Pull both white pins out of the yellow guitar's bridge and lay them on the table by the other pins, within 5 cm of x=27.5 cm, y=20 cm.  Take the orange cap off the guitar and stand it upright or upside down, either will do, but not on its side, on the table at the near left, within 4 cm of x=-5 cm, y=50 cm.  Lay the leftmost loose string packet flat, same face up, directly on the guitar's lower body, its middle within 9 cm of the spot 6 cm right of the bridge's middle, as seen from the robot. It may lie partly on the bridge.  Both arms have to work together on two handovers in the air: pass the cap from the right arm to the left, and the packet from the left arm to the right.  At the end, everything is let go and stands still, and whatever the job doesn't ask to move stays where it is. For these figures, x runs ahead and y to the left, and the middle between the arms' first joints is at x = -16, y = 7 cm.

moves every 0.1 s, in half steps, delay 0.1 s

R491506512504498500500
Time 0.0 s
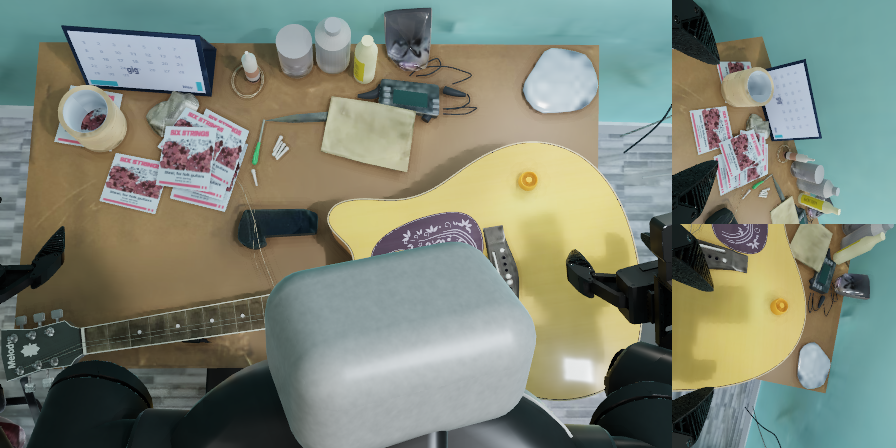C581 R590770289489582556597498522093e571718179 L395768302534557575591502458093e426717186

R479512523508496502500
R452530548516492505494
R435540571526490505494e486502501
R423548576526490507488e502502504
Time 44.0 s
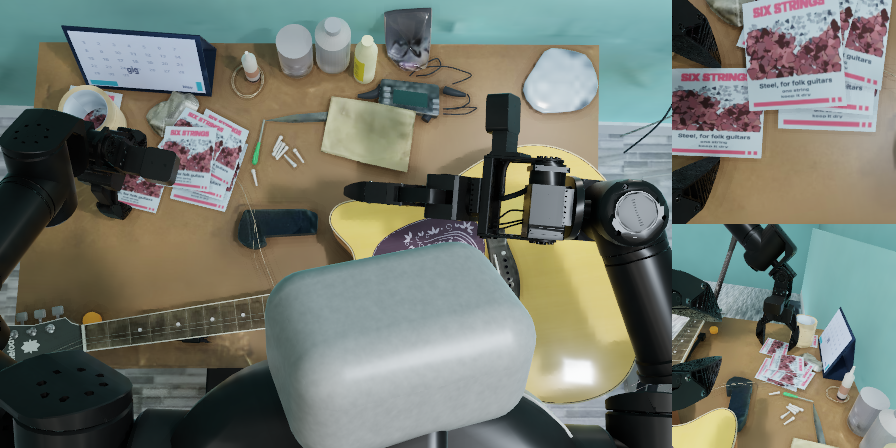C581 R502757304416552517554583512036e596723228 L414828322511599498477500403087e398706259

hold
hold
hold
hold
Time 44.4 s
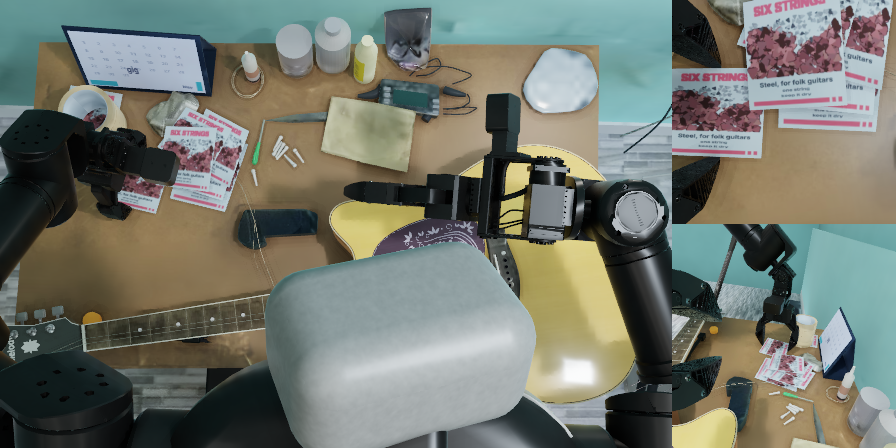C581 R502757304416552517554583512036e596723228 L414828322510599498478500402087e398706259

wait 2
L492500492
L483500485
L475500477
L475498475
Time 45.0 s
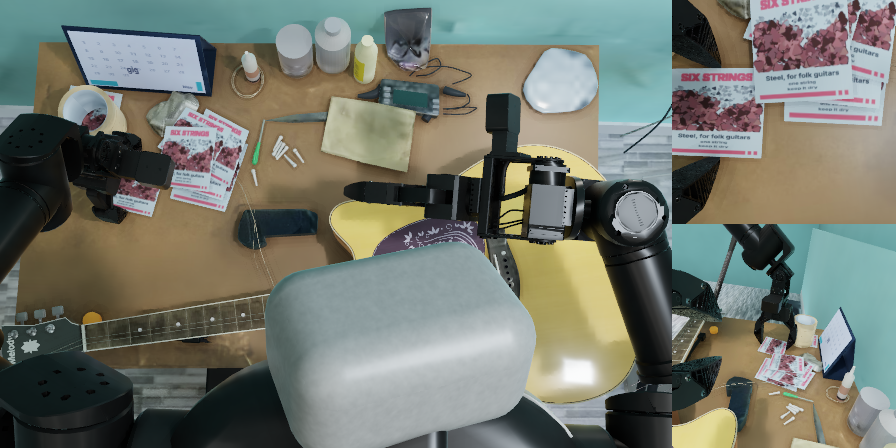C581 R502757304416552517554583512036e596723228 L412828320511599498478500402087e396705257

L475498475
L475498477
L481488481
L485476485
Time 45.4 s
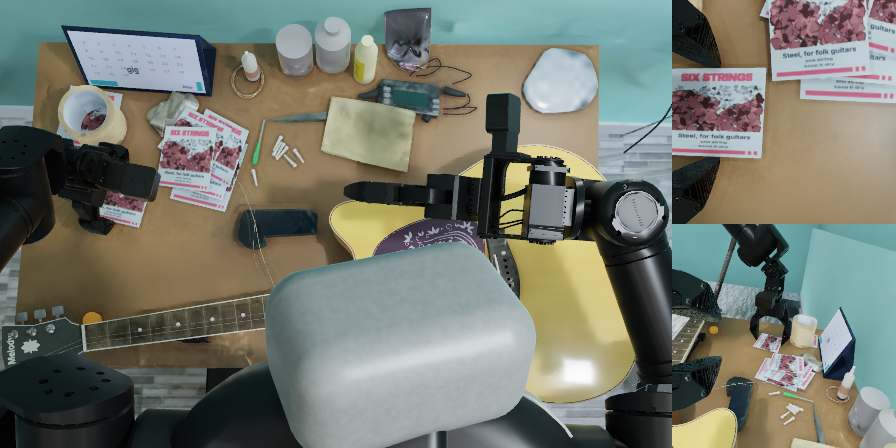C581 R502757304416552517554583511036e596723228 L407827315511599498478500402087e392703254

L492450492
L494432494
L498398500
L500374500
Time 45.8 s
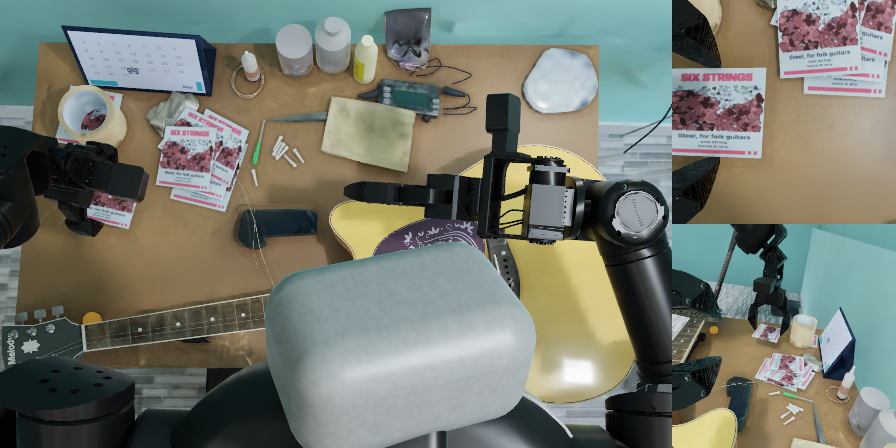C581 R502757304416552517554583511036e596723228 L405816314511599498479500402086e385695250

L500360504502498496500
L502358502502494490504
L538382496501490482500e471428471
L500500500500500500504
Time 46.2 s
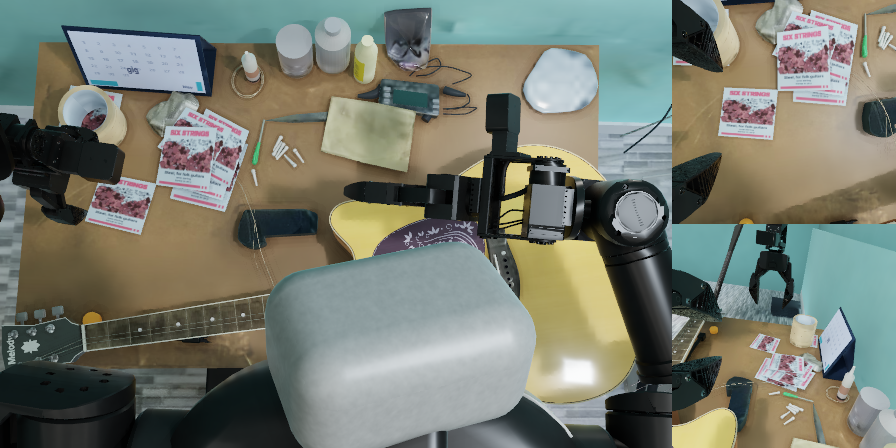C581 R502757304416552517554583512036e596723228 L407789314517599499483501401079e376679245

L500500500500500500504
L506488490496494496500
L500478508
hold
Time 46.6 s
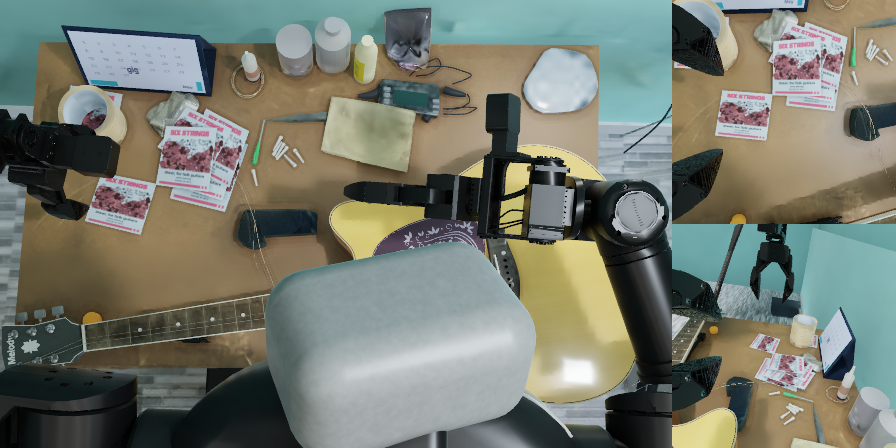C581 R502757304416552517554583512036e596723228 L408786314518598499485502401073e375677244

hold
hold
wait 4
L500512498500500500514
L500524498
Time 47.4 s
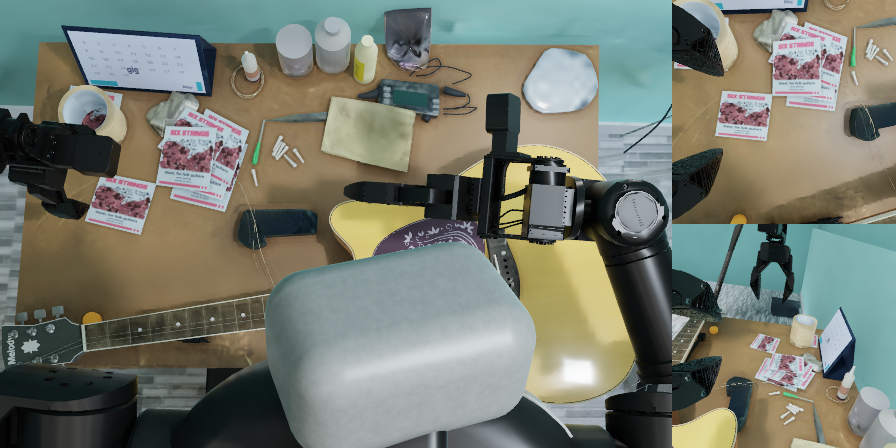C581 R502757304416552517554583511036e596723228 L408786314518598499484502401074e376678244

L500558498500502502500
L500586496500504504496
L506610492498506504500
L504620492498506506500
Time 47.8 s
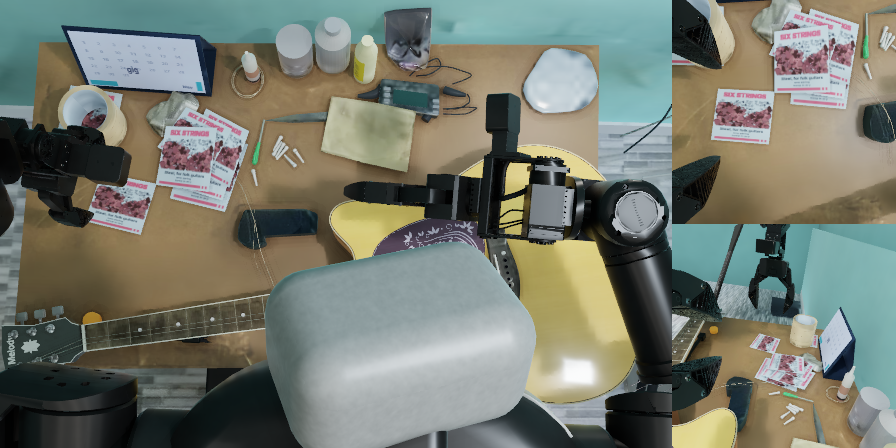C581 R502757304416552517554583511036e596723228 L408799314515599499482502402084e379686245

L504612494498504506510
L504602494498504504512
L502568500500502502512e539550510
L500544498500500502506e526534503
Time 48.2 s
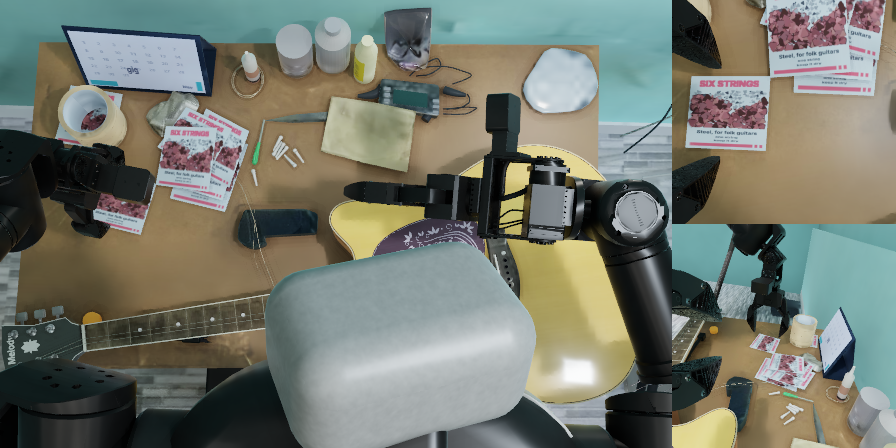C581 R502757304416552517554583511036e596723228 L408820313511599498477500403088e387699249

L500518500
L500506500
hold
hold
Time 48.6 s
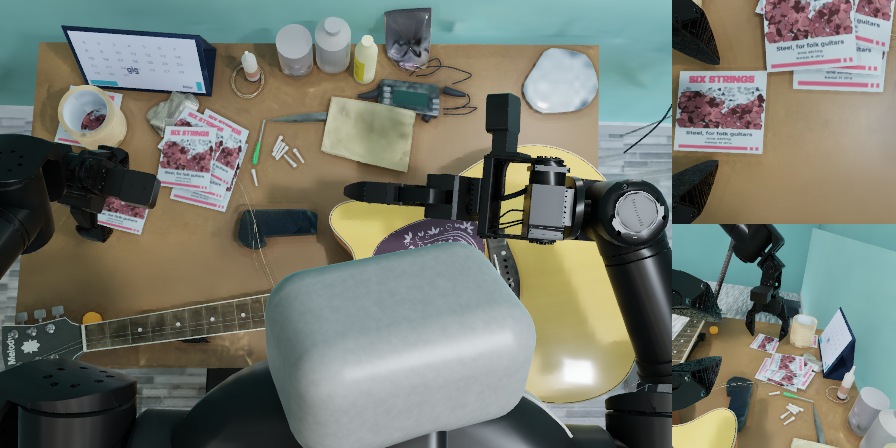C581 R502757304416552517554583511036e596723228 L409824313511599498478500403092e390703249

L498506502
L498514502
L500516502
L500514502
L500512502500502500500
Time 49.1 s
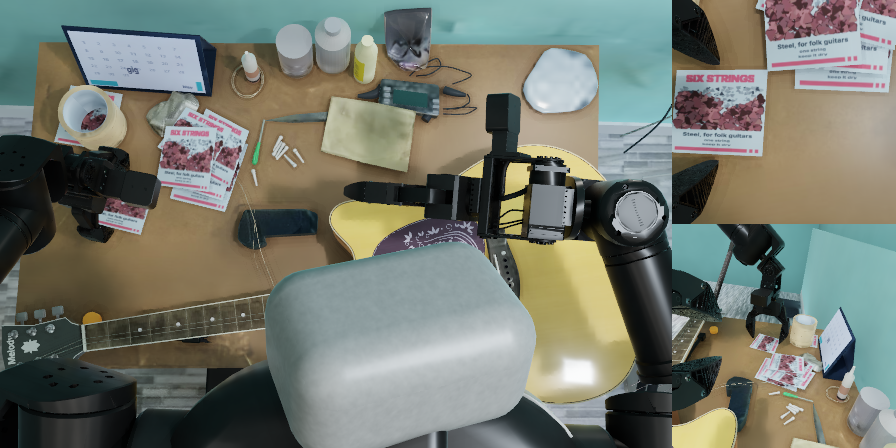C581 R502757304416552517554583511036e596723228 L408826313511599498478500402092e392704250

L500510502
L500510500
L500506500
L500504500
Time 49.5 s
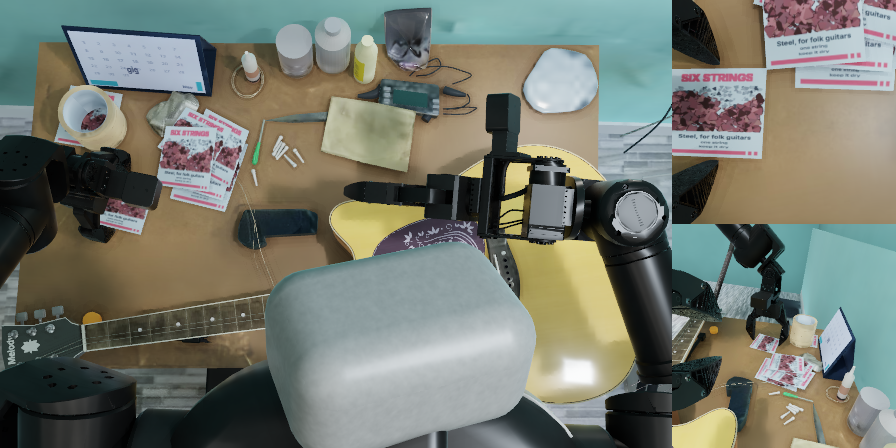C581 R502757304416552517554583511036e596723228 L408828313511599498477500403092e393705251

hold
hold
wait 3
L500500500500500500494
L500498500500500500494
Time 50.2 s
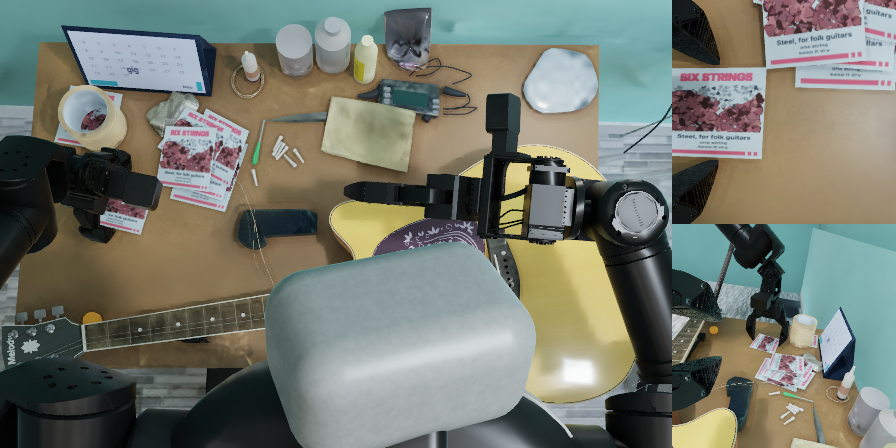C581 R502757304416552517554583511036e596723228 L408829313511599498477500403092e393706251

L500498500500500500488
L500498500502500500490
L500498502502500500488
L500500498500500500488
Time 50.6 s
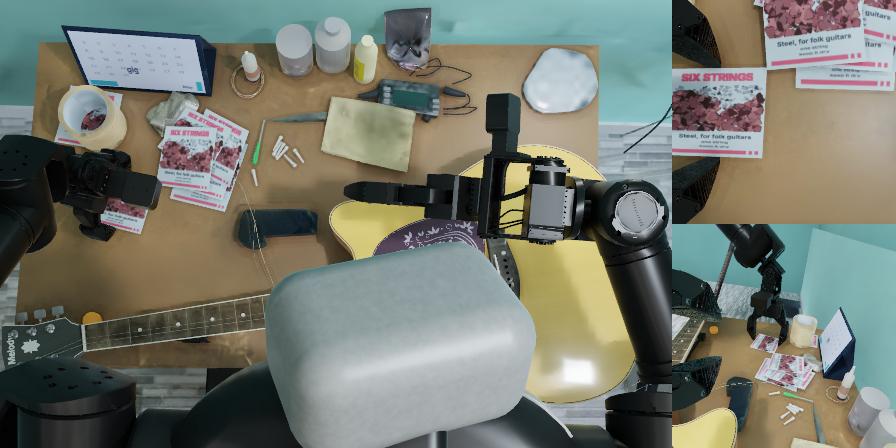C581 R502757304416552517554583511036e596723228 L408828314511599498477501403087e393705251

L500500498500500500494
L500500498500500500494
L500500498500500500494
L500500498500500500504
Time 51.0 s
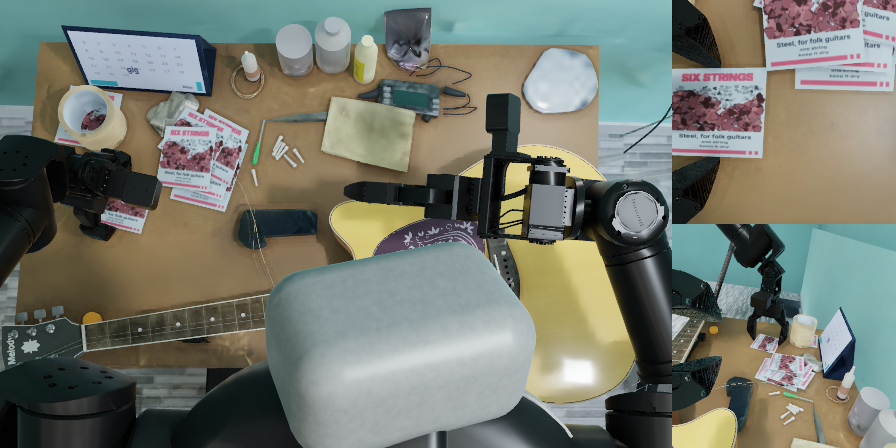C581 R502757304416552517554583511036e596723228 L408828314511599498477501403087e393705251

hold
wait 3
L492500492
L485498487
L481494481
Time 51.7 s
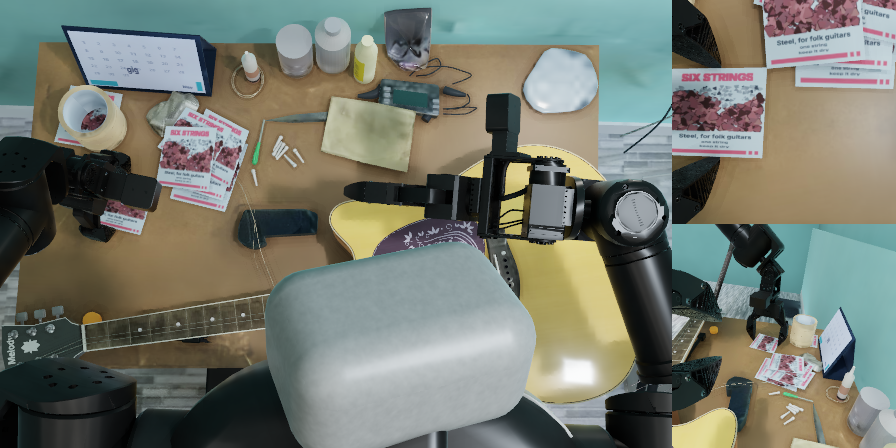C581 R502757304416552517554583511036e596723228 L407828313511599498477501403087e392705250

L481492483
L485484489
L492478492
L498486498
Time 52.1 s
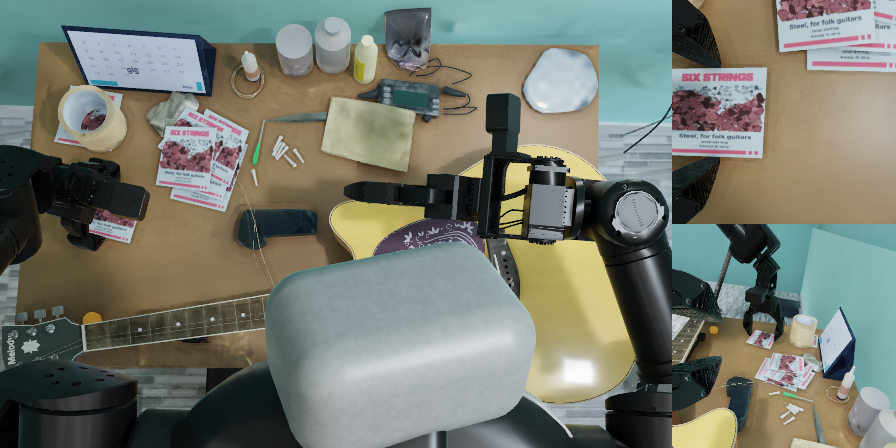C581 R502757304416552517554583511036e596723228 L404826309510599498477501403087e389702248

L500496500
hold
hold
L502482500
L504466500500498498500
